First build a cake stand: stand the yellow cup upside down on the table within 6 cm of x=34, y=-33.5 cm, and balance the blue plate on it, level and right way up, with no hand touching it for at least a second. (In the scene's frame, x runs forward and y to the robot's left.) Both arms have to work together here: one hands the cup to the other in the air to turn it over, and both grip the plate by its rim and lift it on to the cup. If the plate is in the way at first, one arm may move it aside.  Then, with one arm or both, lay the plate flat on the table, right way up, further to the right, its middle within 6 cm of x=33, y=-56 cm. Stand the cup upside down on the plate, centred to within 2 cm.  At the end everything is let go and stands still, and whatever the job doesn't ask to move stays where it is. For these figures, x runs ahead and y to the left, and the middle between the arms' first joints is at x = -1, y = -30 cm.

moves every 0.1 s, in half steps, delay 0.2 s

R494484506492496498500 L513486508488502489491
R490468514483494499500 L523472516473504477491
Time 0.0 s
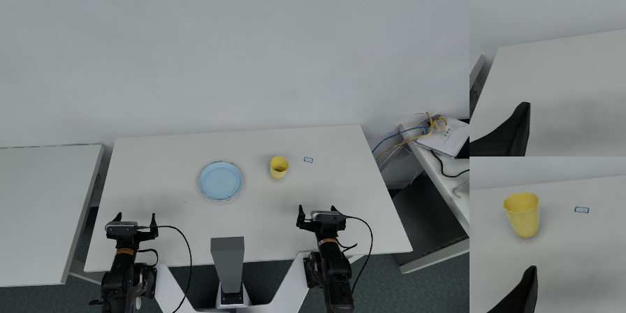C556 R564715340501539592600503498102 L412709333494534594599515501103

R481448536471490500500 L539456534461506466484
R474438555465486497500 L551450548455508458488
R465446578462484496500 L563458566451506455483
R461458590461482495500 L570470578449504455488
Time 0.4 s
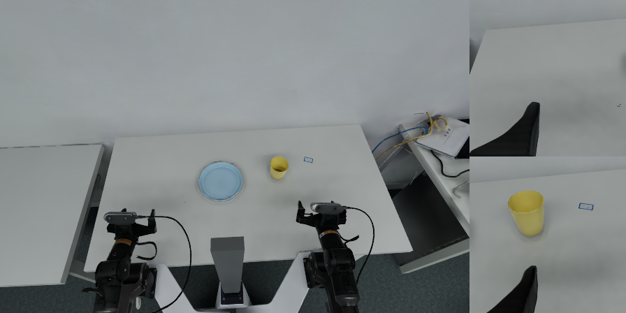C556 R562709343498549587600503501102 L415705336500549587600504497086

R459480598463484495500 L578486590445502457482
R459496601465486494500 L583500597443502461487
R455516599467486493500 L595522600441502462483
R454528597467486493500 L600538602441500462488
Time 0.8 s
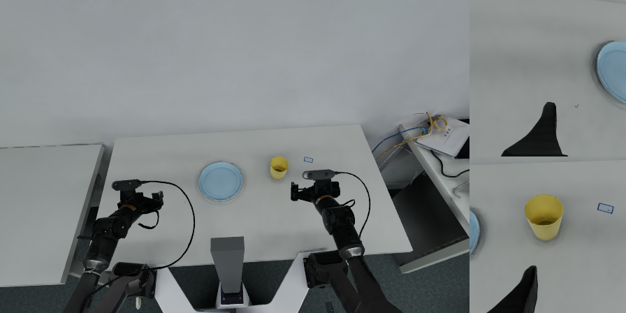C556 R556702358492567574599502510102 L426701349516571569598480497062

R455542592470488494500 L605558594442498466484
R456554589471488493500 L605570587444498470489
R457556576475488495500 L603580573446498473486
R459556565477490494500 L599586564450498475490
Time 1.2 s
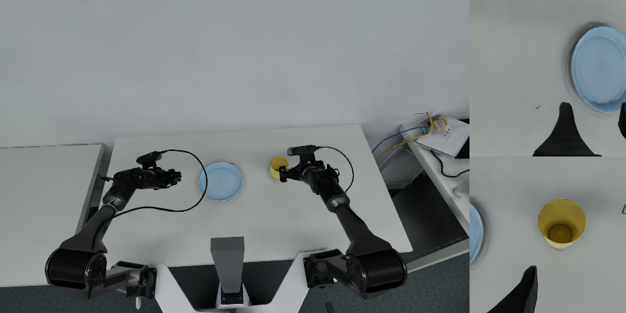C556 R548707374489580559599501517102 L441709367531586541593463507041

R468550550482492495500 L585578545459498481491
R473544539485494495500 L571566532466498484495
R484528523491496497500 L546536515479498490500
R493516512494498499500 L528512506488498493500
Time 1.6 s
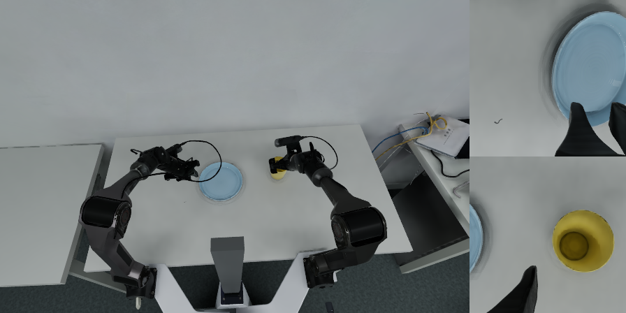C556 R542715384488587549598501522102 L455724377540590518588456520026

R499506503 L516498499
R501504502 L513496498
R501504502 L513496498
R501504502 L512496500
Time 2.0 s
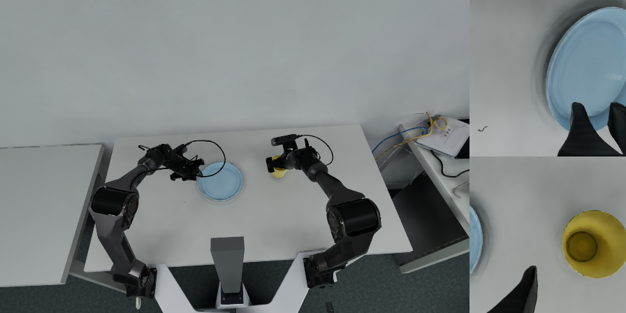C556 R540718386488588546597501523102 L458728379542590513587456523025

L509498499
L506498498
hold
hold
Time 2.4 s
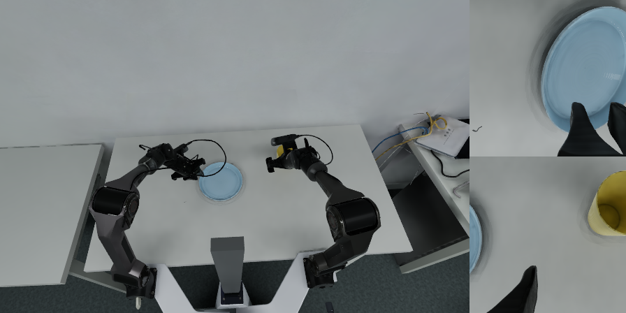C556 R540718386488588546597501524102 L459727379543589513586455524025

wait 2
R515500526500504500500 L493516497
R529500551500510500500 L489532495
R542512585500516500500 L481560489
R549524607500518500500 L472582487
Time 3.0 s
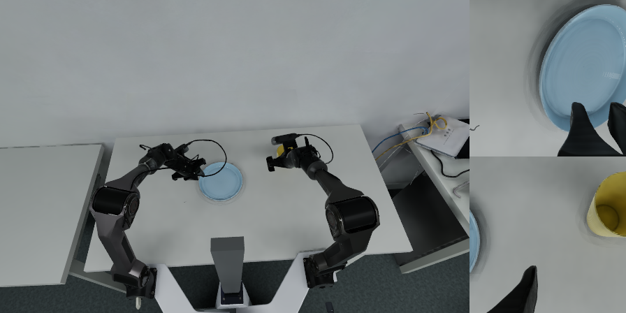C556 R541718389489588546597501522102 L460728379544589512586454524025

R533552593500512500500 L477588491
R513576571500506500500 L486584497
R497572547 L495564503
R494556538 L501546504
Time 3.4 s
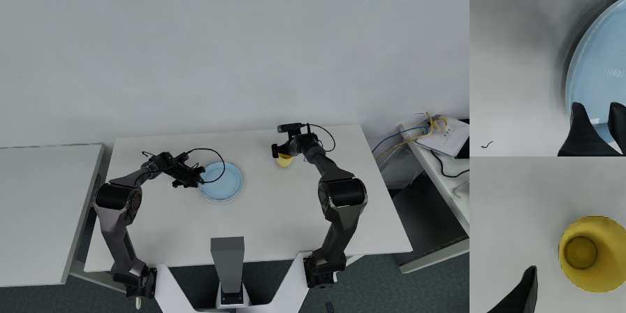C556 R548724404493589545599501514102 L458740376544589511586454524025

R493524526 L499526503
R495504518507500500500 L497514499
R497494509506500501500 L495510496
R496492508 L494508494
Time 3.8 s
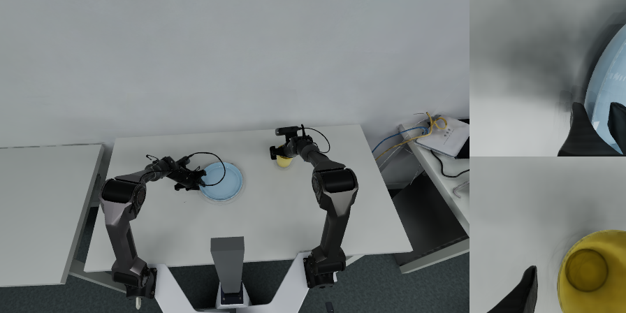C556 R548734409493590544599501514102 L458746377544589512585454525025

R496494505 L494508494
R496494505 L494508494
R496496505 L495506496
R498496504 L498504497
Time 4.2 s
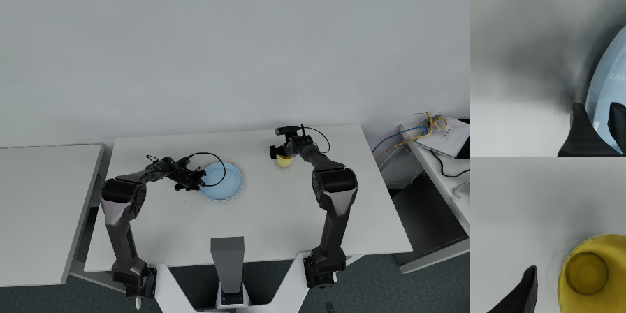C556 R548734409493589545599501514102 L458747377544589512585454524025

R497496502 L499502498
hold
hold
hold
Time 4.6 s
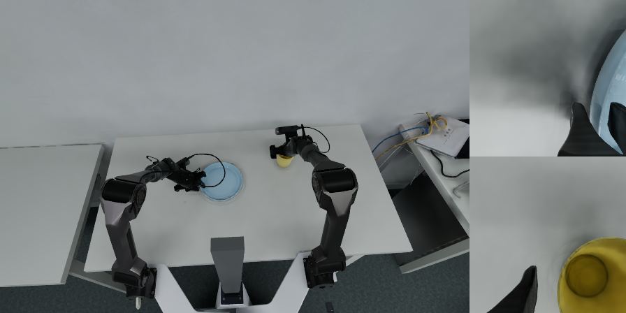C556 R547734410493589546599501514102 L458747377544589512586455524025

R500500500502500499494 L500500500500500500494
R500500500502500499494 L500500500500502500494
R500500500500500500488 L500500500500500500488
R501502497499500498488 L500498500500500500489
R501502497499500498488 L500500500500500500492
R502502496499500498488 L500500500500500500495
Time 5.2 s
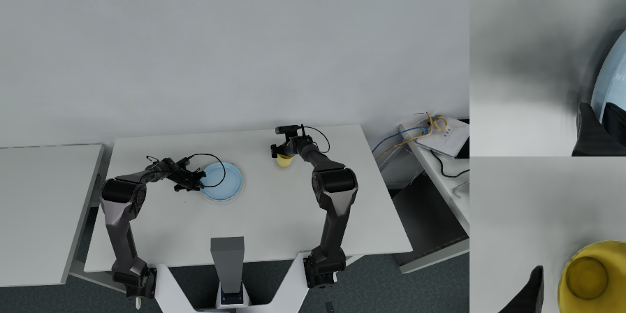C556 R547733410493588547599501513090 L458747377544589512586455524012

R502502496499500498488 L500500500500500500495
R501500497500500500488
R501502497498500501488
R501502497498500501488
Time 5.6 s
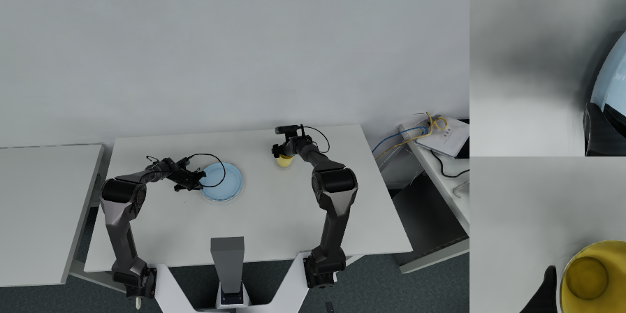C556 R547733410493588547599501513074 L458747377544589512586455524004

R501500497500500500494 L500500500500500500504
R501500497500498500494
R499472496498500501494 L488478489
R497444495498500501504 L477454477
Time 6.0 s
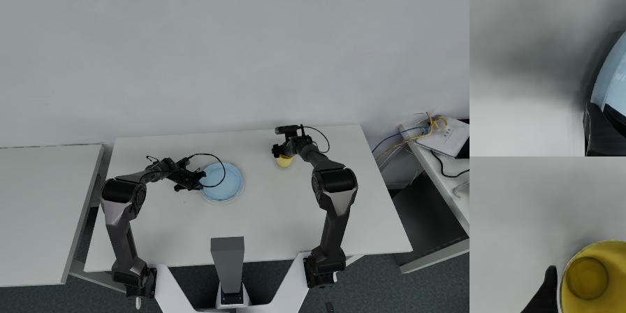C556 R547733410493588547599500513073 L458747377544589512586455524004

R473422482490510518500 L446458447
R447412470487518535500 L418470422
R424440457479526552500 L406496411
R411470448475530560500 L412510414
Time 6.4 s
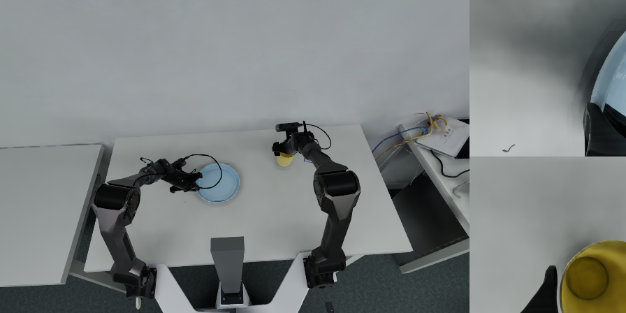C556 R546727408491590543599505511073 L453743372543589513586455524004

R407486449471532562500 L444522444
R405490447469532561500 L469530470
R407484449467530560500 L487520494
R406476452467530560500 L492510503
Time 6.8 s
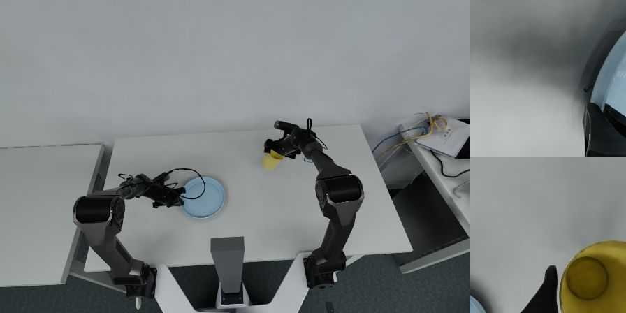C556 R532721400469589534593535492073 L440745358544589510586455524004

R408466455467530560500 L495502503
R409460457466530561500 L497502502
R413452462466528561500 L496502501498498501519
R415446465464528562500 L496502501498498501519
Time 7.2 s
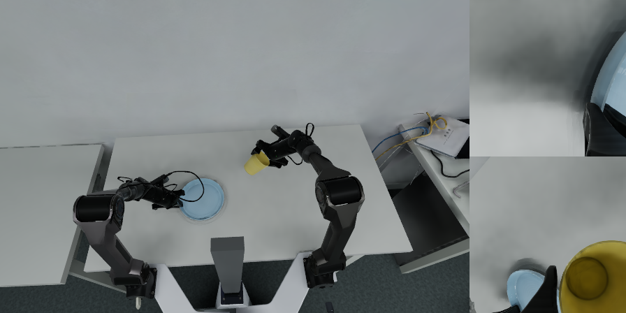C556 R516718392447581526574559468073 L439747357544589512586454523004

R420436469465526564500 L486478497500498500514
R424432471465526564500 L474452493
R431424478465526564500 L483408497499496496520
R437420484464526562500 L498374501497494492519
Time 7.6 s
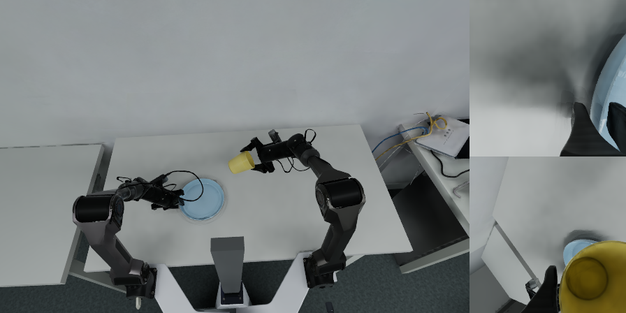C556 R503711386427564523545570445073 L437746357543589513586455524024

R450424490470522556500 L532372520495480477519
R460430493472518549500 L558386534491466465511
R475452495483510533500 L575406542488458456512
R485470495492504517500 L583412546486456449508
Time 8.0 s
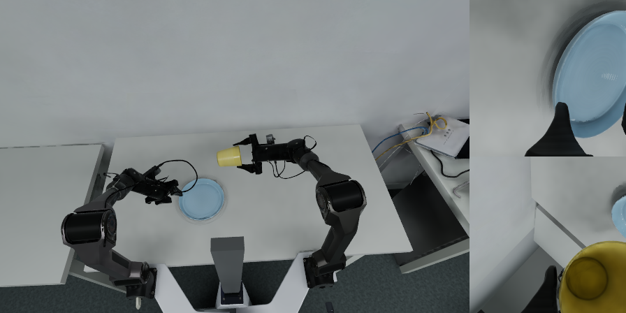C556 R494700384414543525513568428073 L438729359549586515580449531051

R492482496497500509500 L586408547485458445511
R495486496499498506500 L586406547484460443508
R495486496 L583400543482464443511
R495486496 L580398541480468441508
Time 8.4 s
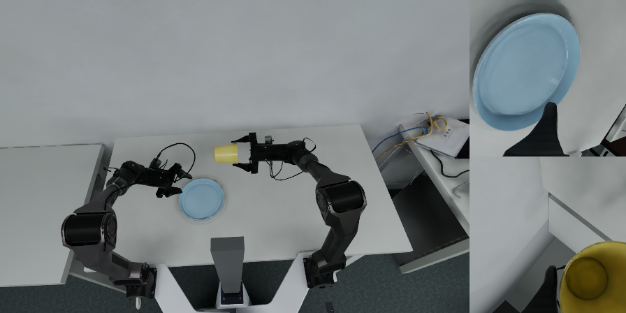C556 R492697384411537527504565424073 L450716367565572524553435554066

R496488498 L576396539477472439511
R497490499 L574394535477474439508
R498492501 L562404529479480447508
R499494503 L550416522482486454500
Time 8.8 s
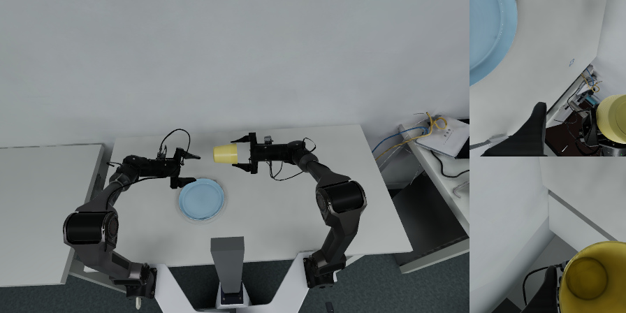C556 R491696384410536525504564423073 L461702374579552533518430569080

L533444510490494471500
L521466503496500483500
L515480497500504493500
L514484496499504496500
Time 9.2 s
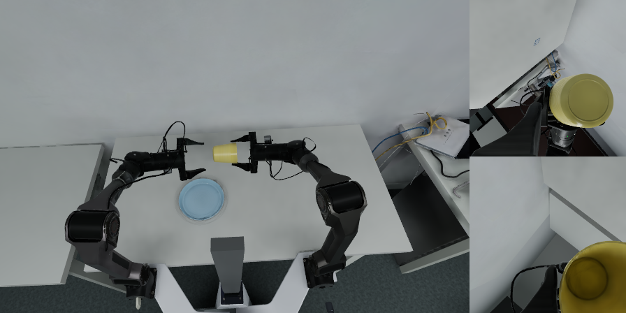C556 R491695384410535525504564424073 L467692378585538538495435576086

L513486494499504496500
L511486495501504497500
L509488496
L505490497
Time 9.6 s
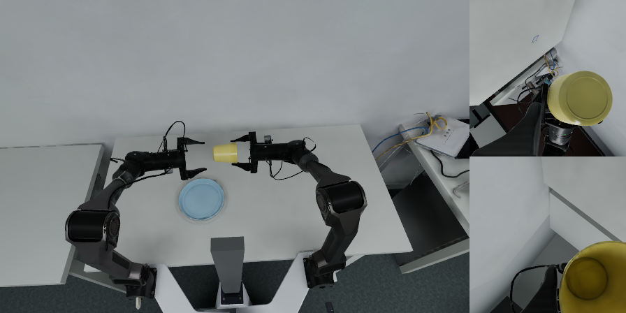C556 R491695384410535525504565424073 L468691378585537537494436577086

L503494498
hold
hold
hold
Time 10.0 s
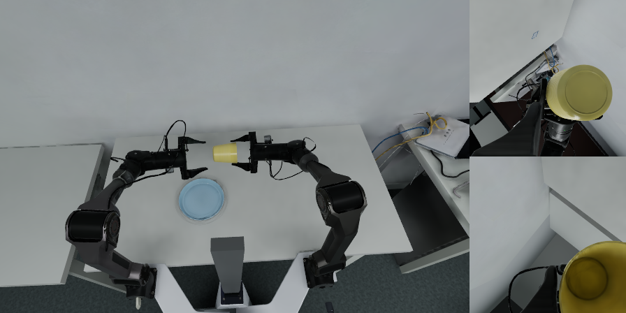C556 R491695384410535525504565424073 L469690378586536536495436577086

hold
L518504502
L538508506
L554516517
L559526528
L549528530
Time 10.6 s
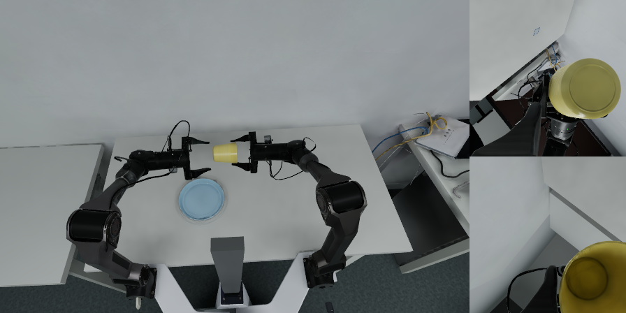C556 R491695384410535525504565424073 L473690378587536535496436576086

L536526526
L518516520501498502494
L507510514501498502494
L499508510501498502488
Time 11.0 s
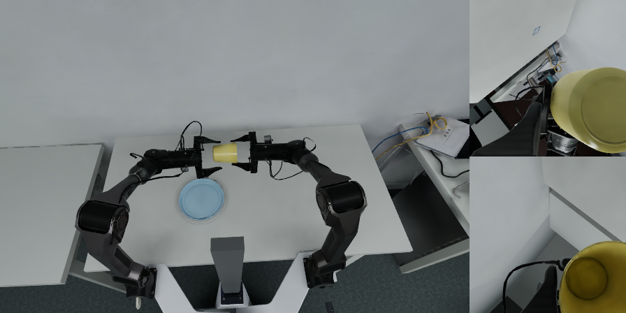C556 R491695384410535525504565424073 L482693381587536535496436577085

L498508508501498502488
L497508507501498502488
L497508507500496500488
L497506507500498500488
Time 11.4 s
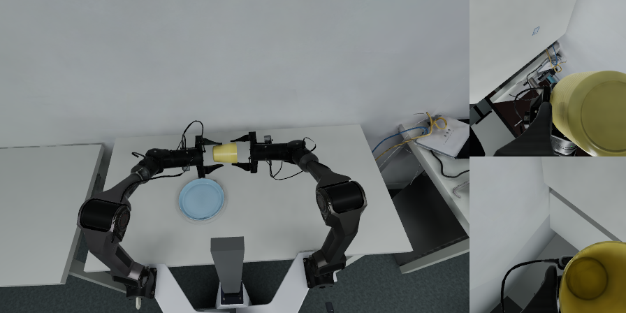C556 R491695384410535525504565424073 L482693381587536535496436577069

L498508504498498501488
L497508502498498501494
L497508502498498501494
L497506502498498501494
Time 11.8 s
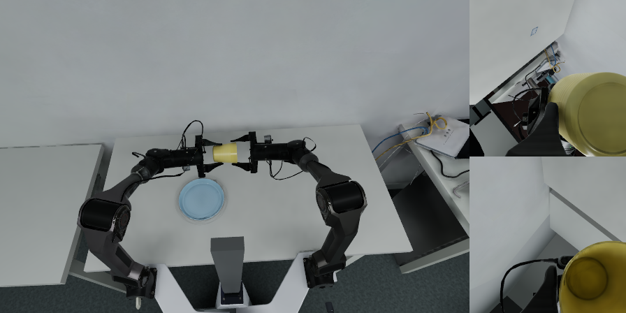C556 R491695384410535525504565424073 L482693382587535535495435576062

L497506502498498501504
L497506502
L498506501
L498506501
L498504501
L500504500
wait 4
R499500498500500500523
R499500498500500500523
R499500498501500502514
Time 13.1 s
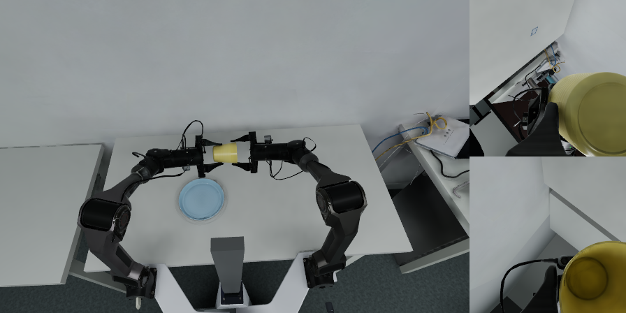C556 R491695384410536526504565424078 L482694382586535536495436576062

L504484492505506497500
L504482492505506497500
R501504497 L504484492505504497500
R501504497 L502486496
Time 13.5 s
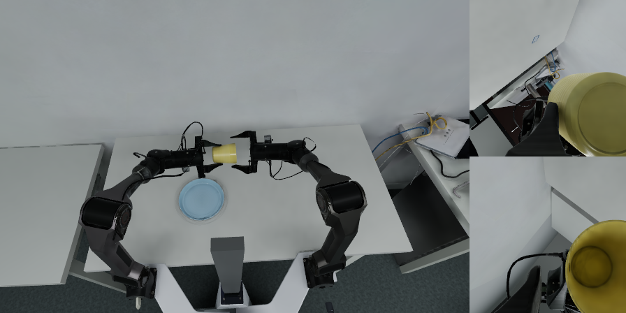C556 R491695384410535526503565424096 L482696383585537537494437578062

R528494491 L501488497
R552482485 L502492499
R584484464504494488495 L500494500
R604494446505490475495
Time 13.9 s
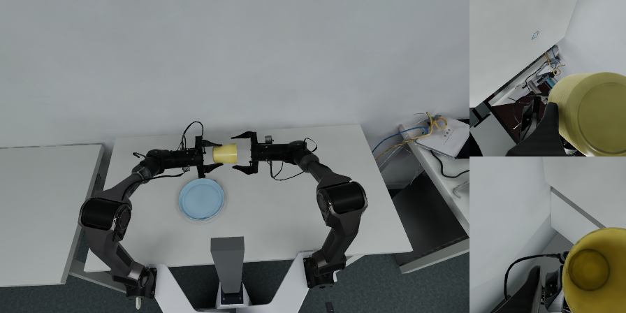C556 R493694383410534526503565424096 L482695382586536536495436576062

R582530432509480458488 L509516492507512514500
R554562426510472446488 L518536483515522526500
R539578431515468440488 L526554478525534541500
R536580438519466437488 L528566477529540548500
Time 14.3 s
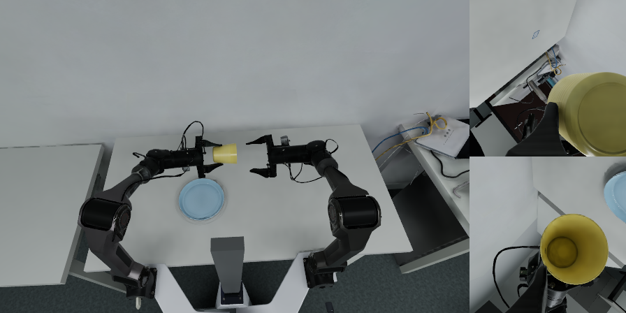C556 R507694375413545522517567428084 L483695381586537534498434575062

R542574451526468437488 L522572483532542553500
R549568461529468438488 L517572489535540553500
R556558473533466440488 L513568494537542552500
R562550481534466442488 L511566498537542550500
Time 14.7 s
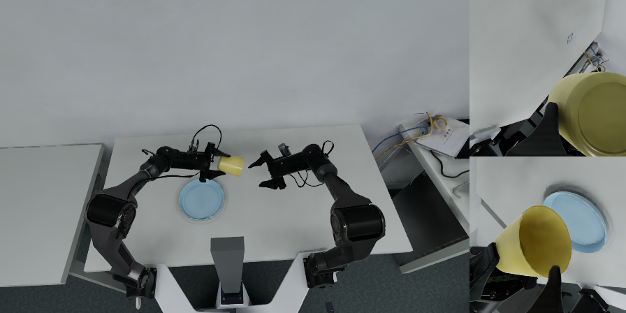C556 R512705363429570511552562442066 L487704376582554521532428561062

R555538493532470450488 L508560504541542547500
R548528500527476458488 L505556508541542547500
R530516506518486473490 L504552517542542546500
R517508508512494485495 L503546519544544545500
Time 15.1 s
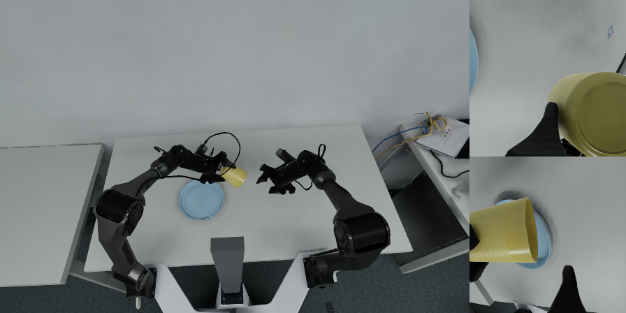C556 R520713358450586511578551464048 L489713374570570513563431535062

R509504511507498493500 L504542524546544544500
R507502510507500496500 L504538528546544541500
R507502510505500497500 L508530533546546541500
R507500510505500497500 L511526538548546540500
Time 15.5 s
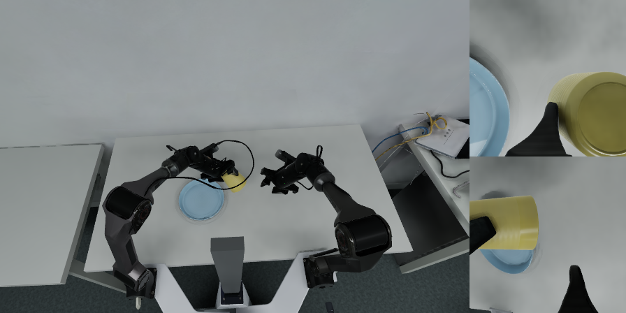C556 R523714357456589512584546470041 L490720374555583513583445502062

R504500507 L515520541547546539500
R502500506 L519514543549546537500
R501500504 L521514543549546537500
L525516546549548535500
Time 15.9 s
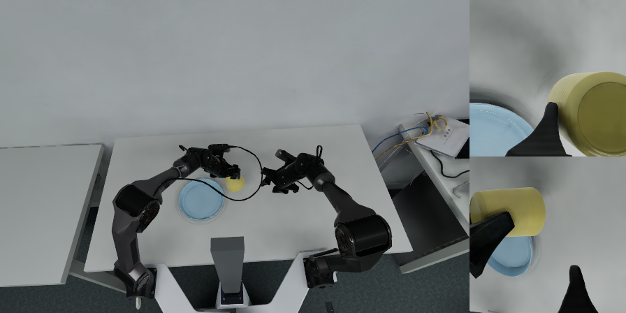C556 R523715358457589514584545471041 L491725378540589520589467468062

L525536541541538526500
L523556535532530520500
L518554527521516510500
L511546517512508504500
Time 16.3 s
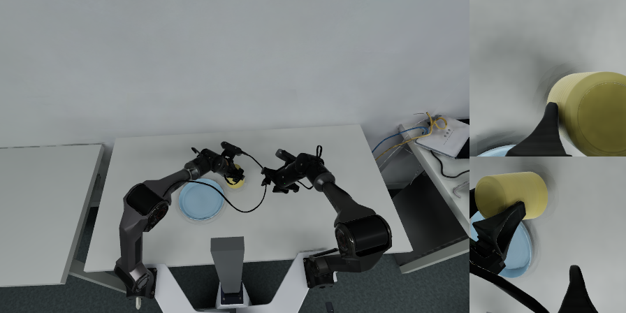C556 R524715359457589514584545471041 L494729383530590530581493442062

L507528510508504502500
L507512507507502500500
L507506507506502498500
L507504507
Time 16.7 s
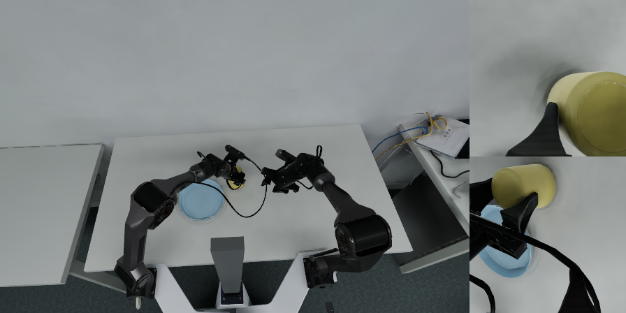C556 R524715359457589514584545471041 L494735384528590533579498438062

L507504507504502499522
L507504507504502499522
L506504506504500499513
L505504504
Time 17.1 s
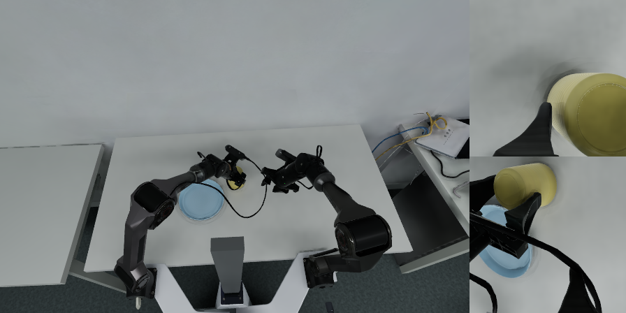C556 R524714359457589514584545471041 L495735385529590534578499438077

hold
hold
hold
L496476493
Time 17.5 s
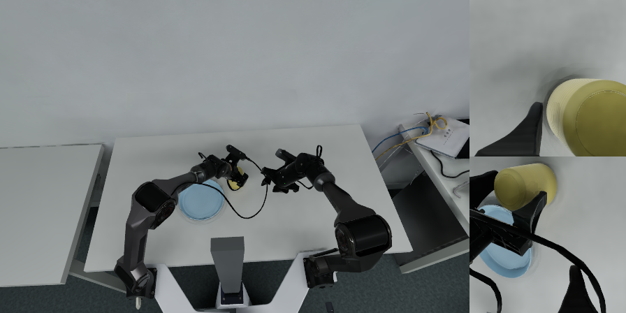C556 R523714359457589514584545471041 L496736385529589536578500437084

L490452488
L479410478497500499500
L470378472
R473504499 L429410472486484497494
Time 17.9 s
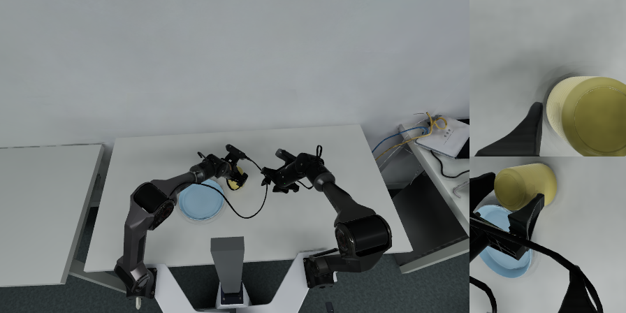C556 R523714359457589514584545471041 L495732384529589535578500438084

R445508496 L394450477474470493494
R401514495498502501494 L365498474463458488488
R375520496499504503494 L356528463457454485488
R359528497501506502488 L366534452459452481488
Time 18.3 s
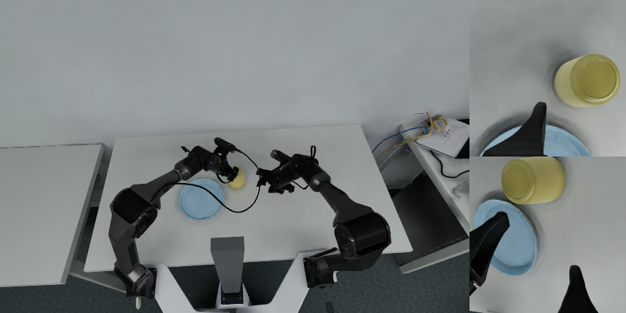C556 R517715358457589513585545473040 L484719381528591532584494445076

R357532498501506502490 L377530444461450478488
R366542500501506502493 L393522439465450475488
R376550498 L402518435465450473488
R407546501 L417514432469450470488
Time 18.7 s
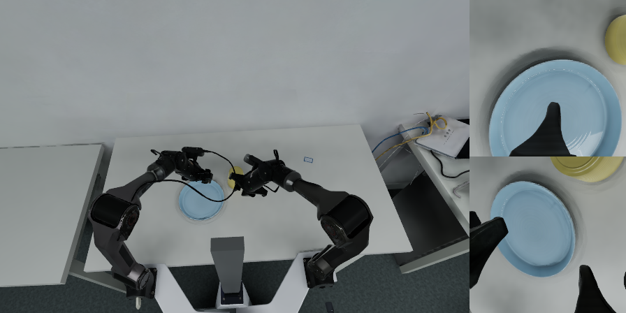C556 R494720356456589513585546473026 L460726373529594519594476476057

R432536502 L426512431471450471488
R464520504 L446506440478456474488
R484508505 L462502449482464476488
R498502504 L481496472489478483488
